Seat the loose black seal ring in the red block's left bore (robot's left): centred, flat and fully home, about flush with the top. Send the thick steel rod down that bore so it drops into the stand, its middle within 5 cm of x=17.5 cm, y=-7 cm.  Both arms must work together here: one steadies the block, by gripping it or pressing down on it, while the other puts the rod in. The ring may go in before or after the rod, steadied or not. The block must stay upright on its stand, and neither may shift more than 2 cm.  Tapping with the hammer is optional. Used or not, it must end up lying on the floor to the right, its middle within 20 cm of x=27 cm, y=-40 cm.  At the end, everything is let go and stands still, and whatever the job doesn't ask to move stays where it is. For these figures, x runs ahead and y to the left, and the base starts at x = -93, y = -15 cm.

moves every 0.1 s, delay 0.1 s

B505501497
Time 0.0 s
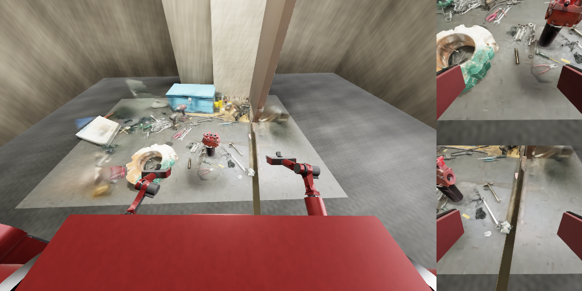C549 R605691384497567574600502502092e613654252 L398704366497568573600501503092e396657234 E500548

L501496502 B510502497
L501496502 B515503497
L501497501 B518503497
L500497501 B519504496
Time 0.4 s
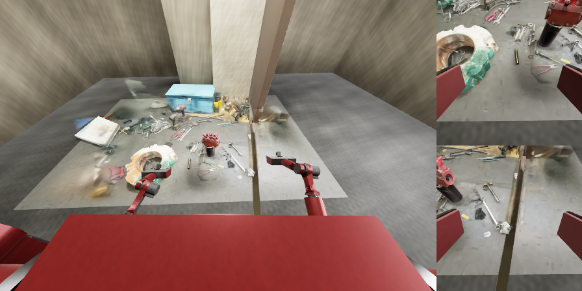C549 R603691389497567574600502502092e612654257 L397704371497568573600501503092e395657238 E500548

L500498501 B518504496
L501498501 B518504496
B518504496
B518504496
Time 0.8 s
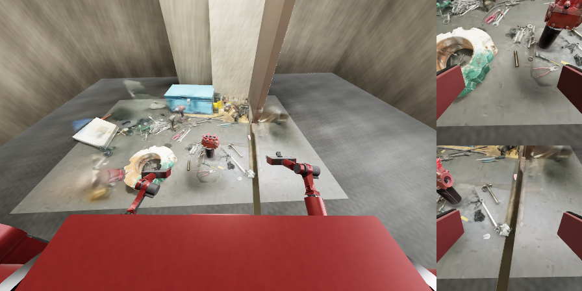C549 R602691386498567574600502501092e608654254 L395703371498568573600501501092e391656239 E500548

B519504496
B519505497
B519505497
B519505496
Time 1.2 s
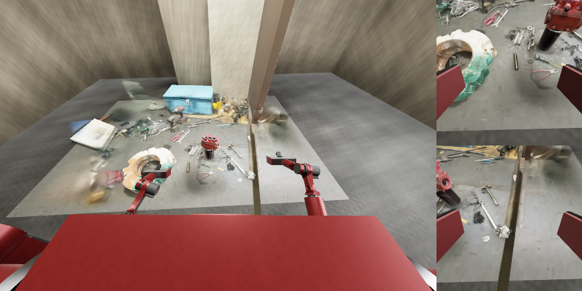C549 R602692387498567574600502501092e609655255 L395705372498568573600501501092e391658240 E500548

B519504496
B518504496
B518504496
B518504496
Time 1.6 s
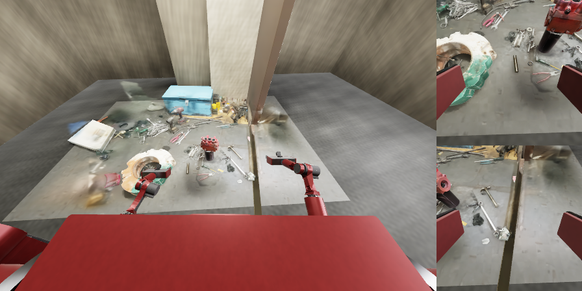C549 R604687389499567574600502501092e610650257 L397700374498568573600501501092e393653242 E500548

B518504496
B519504497
B519504497
B519505496
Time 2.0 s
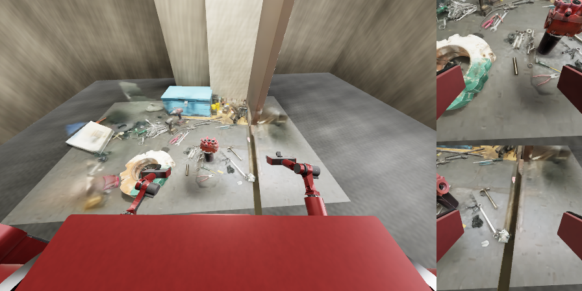C549 R602690390497567574600502502092e610653258 L395703372497568573600501503092e393656240 E500548

B519505496
B518505496
B518504496
B518504496
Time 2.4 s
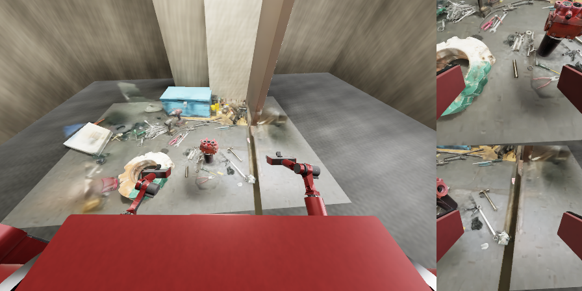C548 R600688390498567574600502501092e607651258 L393701374498568573600501502092e390654241 E500548

B519504497
B519504496
B519504496
B519504496
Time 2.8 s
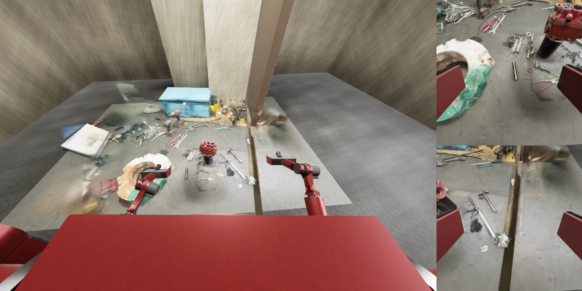C549 R601689388498567574600502502092e608652256 L394702371497568573600501502092e391655239 E500548

B518504496
B518505497
B518505497
B518505496
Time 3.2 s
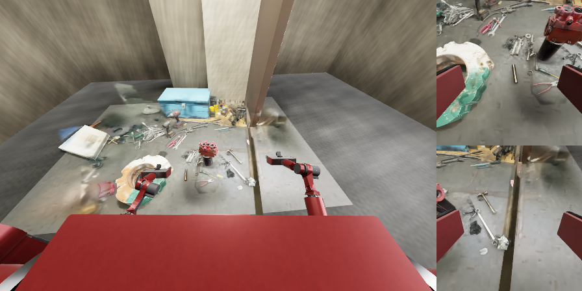C549 R603691388499567574600502500092e609654256 L396703374498568573600501501092e392656241 E500548

B519504496
B519504496
B519504496
B519504496
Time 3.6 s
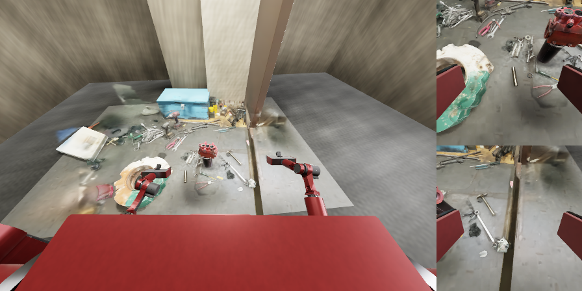C549 R601692388498567574600502501092e608655256 L394705373498568573600501502092e391658240 E500548

B518504497
B518504496
B518504496
B518505496
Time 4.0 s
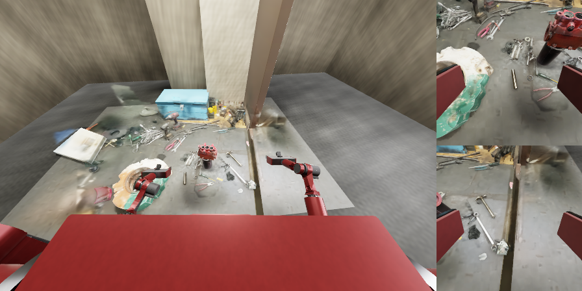C549 R603689388498567574600502501092e610652255 L396701372498568573600501502092e393655239 E500548

B519505496
B519505496
B519504497
B519504497
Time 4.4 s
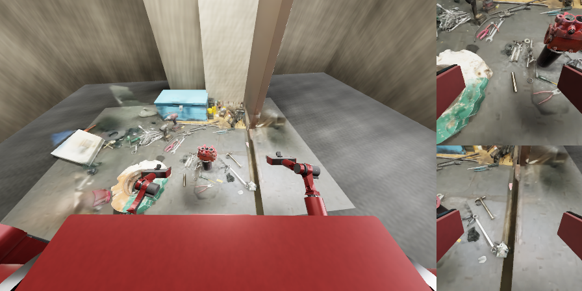C549 R602690388498567574600502501092e608653255 L395703372498568573600501502092e391656239 E500548

B518504496
B518504496
B518504496
B519504496
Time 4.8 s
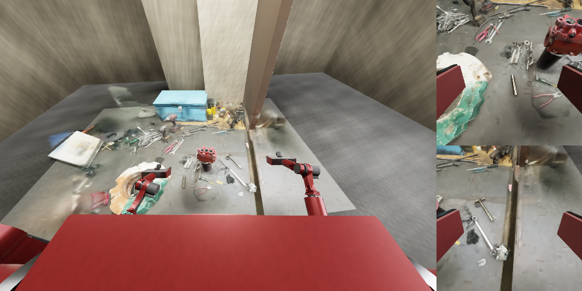C548 R604690389498567574600502501092e611653257 L397703374498568573600501502092e394656241 E500548

B519505496
B519505496
B519505497
B518504497
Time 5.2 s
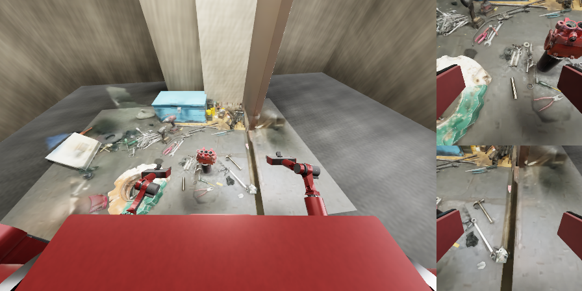C549 R603692388498567574600502501092e610655256 L396705372498568573600501502092e392658240 E500548

B518504496
B518504496
B518504496
B519504496
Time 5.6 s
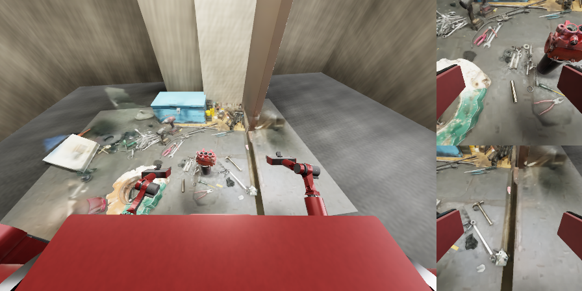C549 R600691389498567574600502501092e607654257 L393703373498568573600501502092e390657241 E500548

B519504496
B519505496
B518505497
B518505497
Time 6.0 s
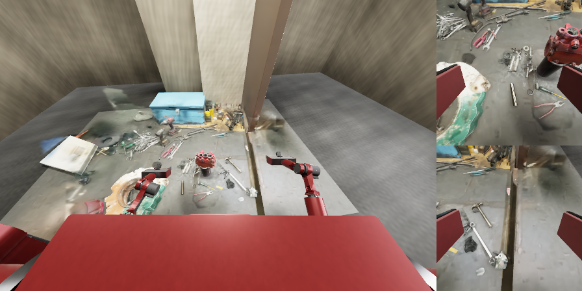C549 R601691389498567574600502501092e608654257 L394704373498568573600501502092e391657241 E500548

B518504496
B518504496
B519504496
B519504496
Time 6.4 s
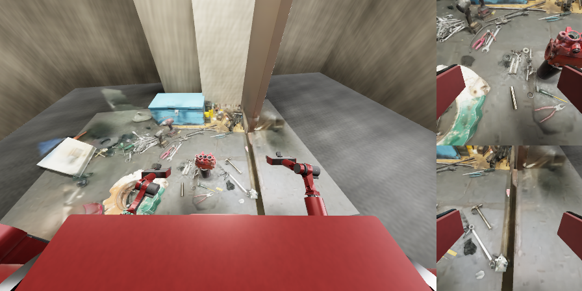C549 R602691387498567574600502502092e610654255 L396704370497568573600501502092e393657237 E500548

B519504496
B519504496
B518505496
B518505497
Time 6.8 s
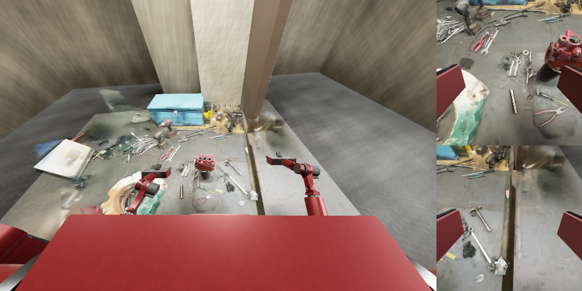C549 R602693390498567574600502501092e609656258 L395706374498568573600501502092e392659241 E500548

B518505496
B518504496
B519504496
B519504496
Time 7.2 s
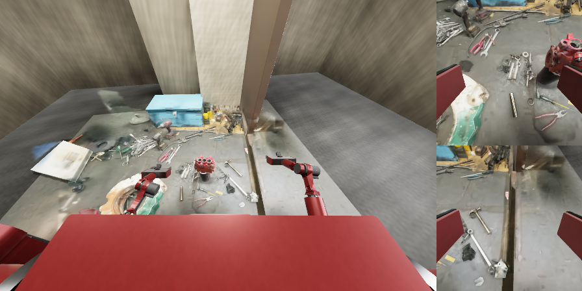C549 R601692391498567574600502501092e608655259 L394704376498568573600501501092e391658243 E500548

B519504497
B519505497
B518505496
B518505496
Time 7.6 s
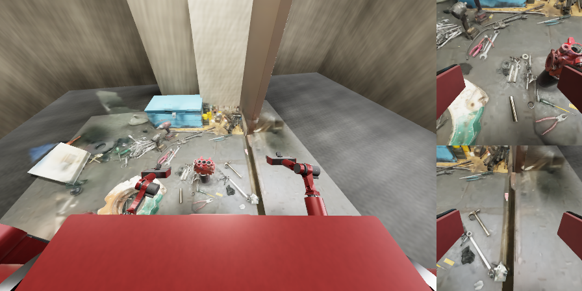C548 R603687393499567574600502500092e609650261 L396699379498568573600501501092e391653247 E500548

B518504496
B518504496
B519504496
B519504497
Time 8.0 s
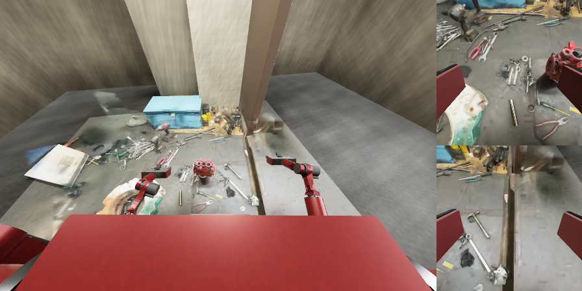C549 R601693388498567574600502502092e609656256 L395706372497568573600501502092e392659239 E500548

B519504497
B518504496
B518504496
B518505496
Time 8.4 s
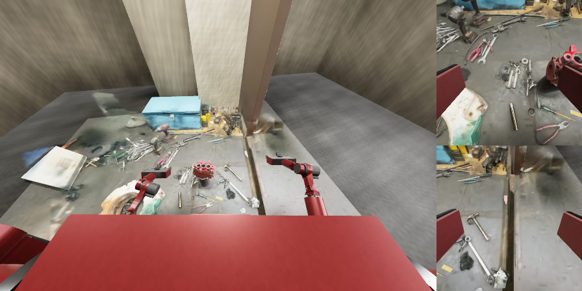C549 R601692390497567574600502503092e610655258 L394704371496568573600501504092e393658238 E500548

B518505496
B519505496
B519504496
B519504497
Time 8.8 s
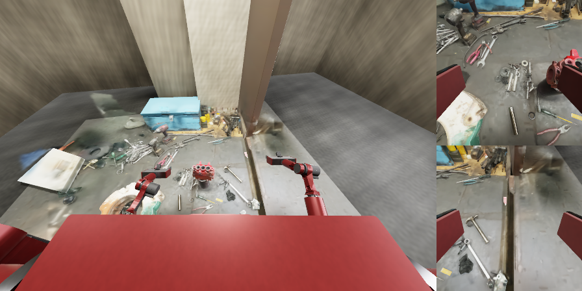C549 R602695385498567574600502501092e609658253 L395707370498568573600501502092e392660237 E500548

B518504497
B518504497
B518504496
B518504496
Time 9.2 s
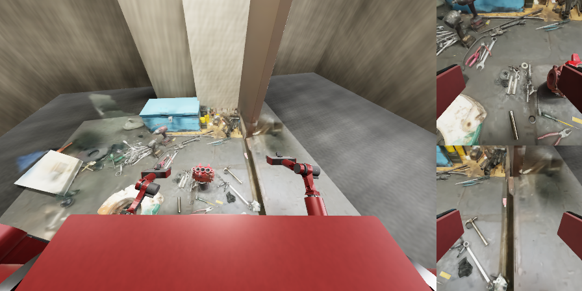C550 R601689384498567574600502501092e608652252 L394701368498568573600501502092e391655236 E500548

B519505496
B519505496
B519505496
B518504496
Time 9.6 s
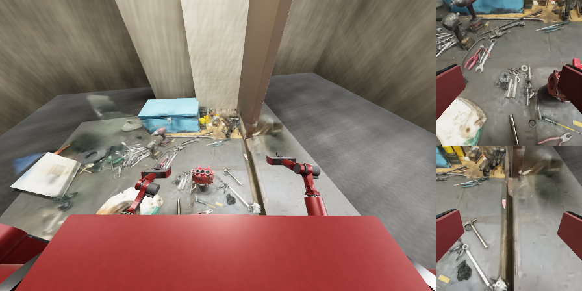C548 R603688393498567574600502501092e610651260 L396701378498568573600501501092e392654245 E500548

B513503497
B508502498
hold
hold
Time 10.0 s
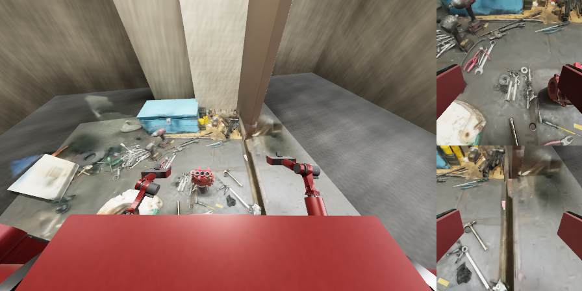C549 R603690388498567574600502501092e610653256 L396703372498568573600501502092e393656239 E500548

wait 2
L501504500e500500501
L505515499497500499500e500500504
L509529497494500497500e500499509
L513541495491500496500e501499512
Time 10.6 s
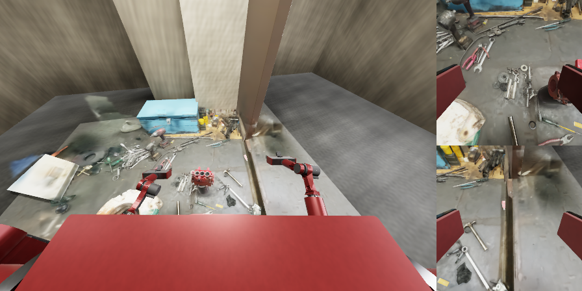C549 R603690388498567574600502501092e610653256 L397708371498570571600500502092e393656240 E500548

L516552492489500496500e502499516
L517559488488499496500e501499517
L516564481486498496500e501498519
L513565476484498497500e502497521
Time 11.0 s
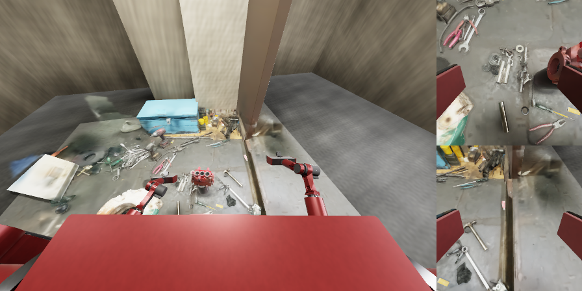C549 R603690388498567574600502501092e610653256 L404732366502582557600495504092e394656247 E500548

L509565470484497497500e502497522
L505562466484496498500e502496522
L501557462484496499500e502496523
L497550461485495499500e502495521
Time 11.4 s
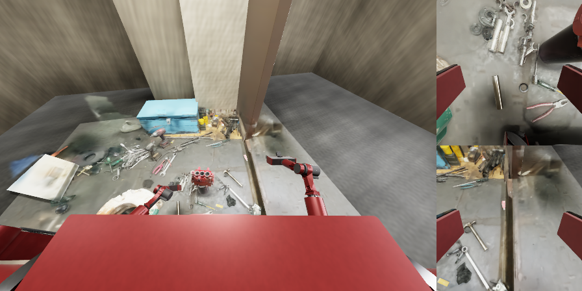C549 R603690388498567574600502501092e610653256 L407760352503593536599493511092e394654256 E500548

L492544461486494500500e502495521
L490535463487495502500e502495519
L488528465489496502500e502495516
L489520473492496502500e501496513
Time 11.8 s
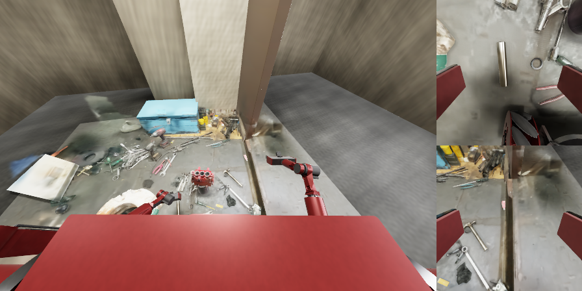C549 R603690388498567574600502501092e610653256 L403778334500599516598497520092e395653264 E500548

L491514479493496502500e501497510
L495507489496498501500e501498507
L498502496e500499501
hold
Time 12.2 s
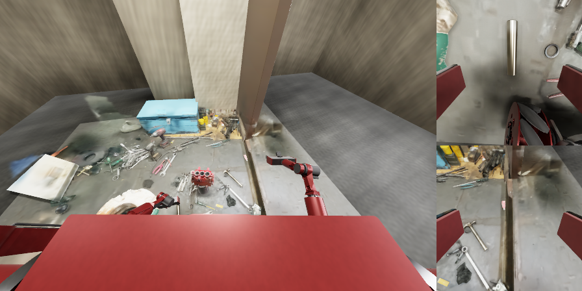C549 R603690388498567574600502501092e611653256 L400783327497600507597501524092e396651269 E500548

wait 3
R496501500501495501500 L500503502498500499500
R491502500502490501500 L500506503496500499500
R490504499502488501495 L499508505496500499500
R488504499502486502495 L501508507495500499500
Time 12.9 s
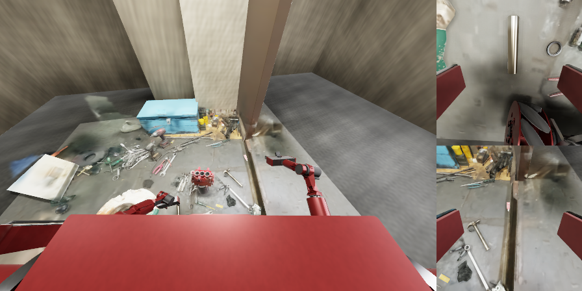C549 R600691388489566575599503512091e615653256 L400786326498600503597501525092e398649276 E500548

R490503499501489502500 L500505505495500500500
R491506500502489501495 L501509506496500499495
R488505500502486501495 L499511504494500499495
R492504500502490502500 L500510504495500499500
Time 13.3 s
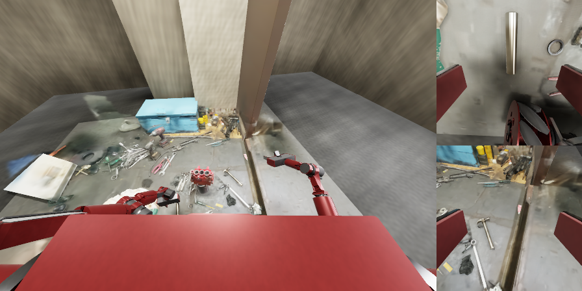C548 R589687386474563573595504530085e616652255 L394783329499600496597502523089e395643290 E500548

R491505499502489502495 L500510505496500499500
R487506499502486502495 L500511505495499499500
R491505500502489501500 L500509504495499499500
R491506499502489501500 L500510503495500499494
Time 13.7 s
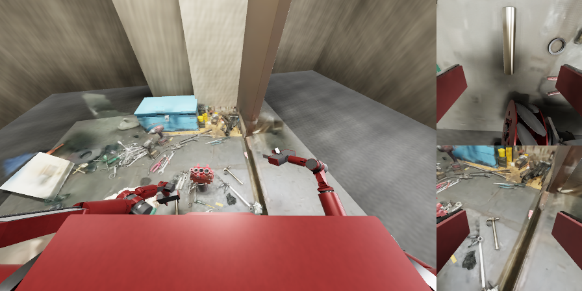C549 R590681385459560569588505548081e629650258 L401779329501599488597502524088e401641292 E500548

R488506499502486502500 L500511505495500499494
R490505500501489502500 L499510504496500499500
R490505500502489502492 L499511504495500499500
R488505499502486502492 L500512505494500499500
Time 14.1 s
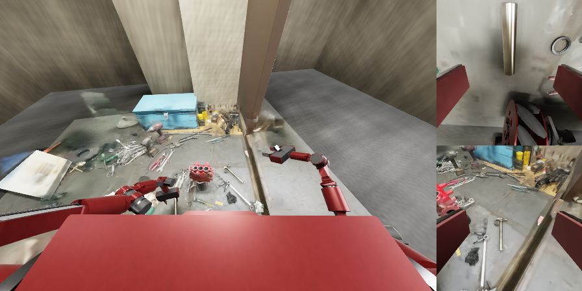C549 R584673381446557562577505563078e631647259 L399773327503598482597502524084e398637293 E500548

R491505500501490501500 L499510505495500499500
R491505501502490501495 L499510505494500499494
R488506499502487502500 L500511505494500499494
R490504500502489502500 L500511504495500499500
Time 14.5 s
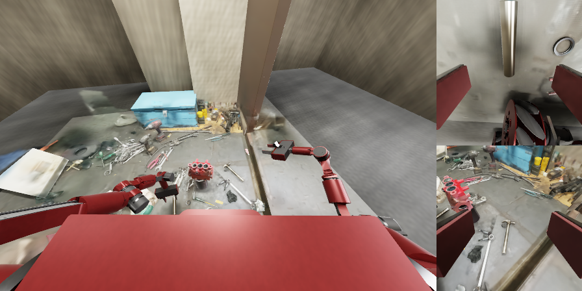C549 R575669385434554552565505576070e628648271 L395771334504597475597502524080e393639303 E500548

R491504500502490501500 L499510504494500499500
R491505499502489501500 L500510505495500499500
R491505499501490501500 L500510504495500500500
R493504500501492501500 L500508503495500500500
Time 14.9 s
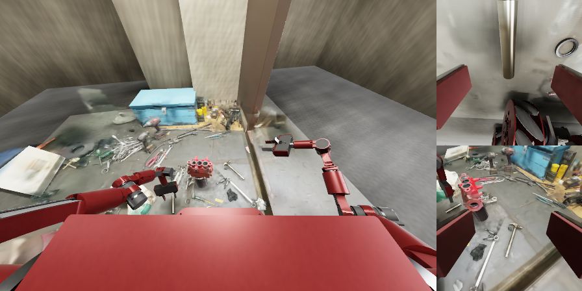C549 R571659386425552541550504587070e630643281 L395763334505595469597503525079e393633305 E500548

R494504500502493501492 L500507503496500499494
R494504500501493501492 L499507503497500499494
R494504500501494501500 L499506503498500499500
R495503500501495501500 L500506503498500500500
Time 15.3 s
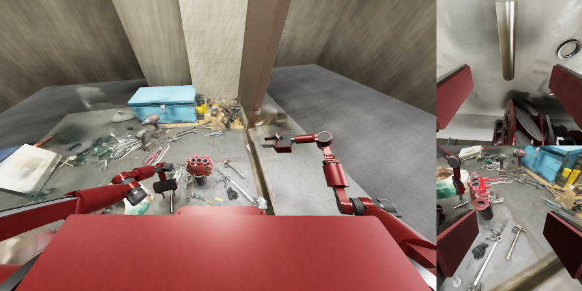C548 R574644389420550534540502592063e635632290 L401749338506593464597503525075e398624311 E500548

R495503499500495501500 L500505502498500500500
R496502500501495500500 L500505501498500499500
R497501500501496500500 L500504501
R497502500501497501500 L500504501499500500500
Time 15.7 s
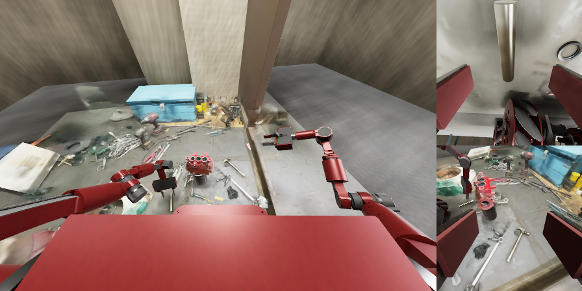C549 R569640388418549528533502594063e631630293 L397746338507592461597503525074e394623311 E500548

R497502500500497501500 L500503501
R497503500500497500500 L500503502498500500500
R497501500501497500500 L500502501
R497502500501497500500 L501504501
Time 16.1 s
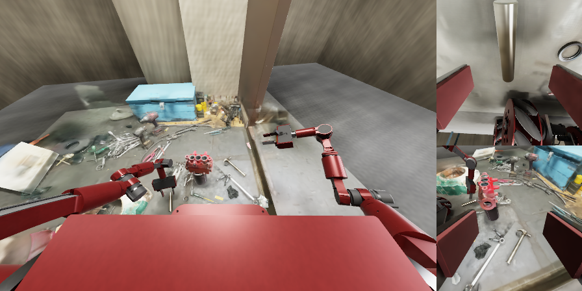C548 R566639382416548525529501596063e629629290 L396745333507591459597504524074e392623307 E500548

R497501500500497500500 L500503501499500500500
R497501499500497501500 L500503501498500499500
R497502499501497501500 L500504500
R498502500501497500500 L499504501499500500500
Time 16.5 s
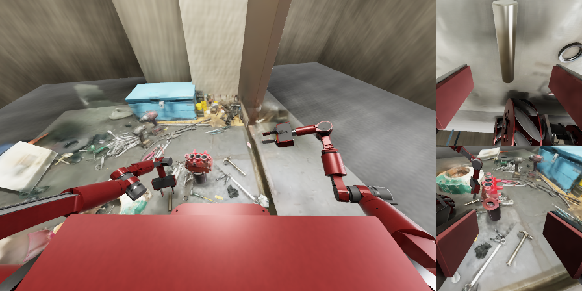C549 R567638384415548521525501597063e631629295 L398745336507590458597504524074e395624311 E500548

R498502500500497500500 L500503501
R497503500500497501500 L500503501499500500500
R497501500501497501500 L500502501
R498502500 L501503501499500500500
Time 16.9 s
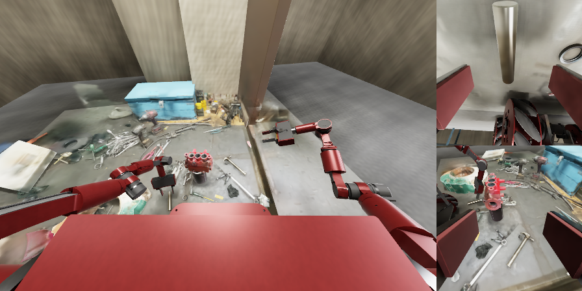C549 R568639384414547518520500598063e632631298 L400746337507590457597504524074e396626312 E500548

hold
hold
hold
hold
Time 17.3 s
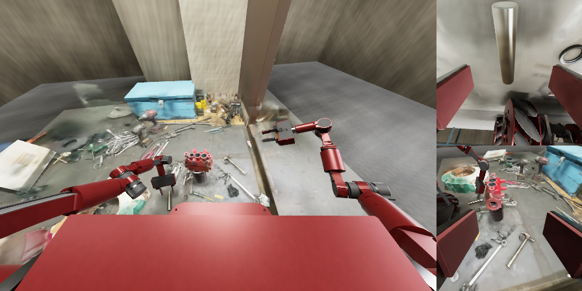C549 R567638384413547517519500598063e632630298 L400745337507589456597504524074e396626312 E500548

L500502499e498503498
L501507497501500499500e494510492
L503513495502501499500e489518484
L503517492503501500500e486522478
L502519489504501500500e482527470
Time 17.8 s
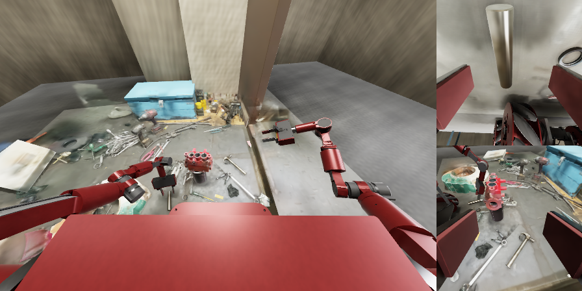C549 R567638384413547517519500598063e632630298 L401748337508591458597502523074e392631307 E500548

L501517487505500500500e481528465
L500514486506500501500e479527461
L498511486506500501500e480524461
L496507487506499501500e482519464
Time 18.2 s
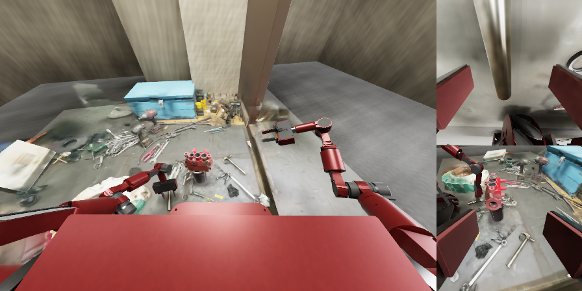C549 R567638384413547517519500598063e631630298 L402754332507594466597501523074e384642293 E500548

L496504488506499501500e484515467
L495502491504499501500e488511475
L497501494e494506485
L499500497e498502494
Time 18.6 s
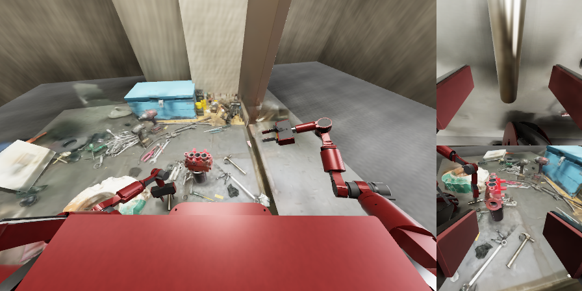C549 R567638384413547517519500598063e631630298 L400755328506596473597501525074e378648281 E500548

L500500499
hold
hold
hold
L499506500501500500491
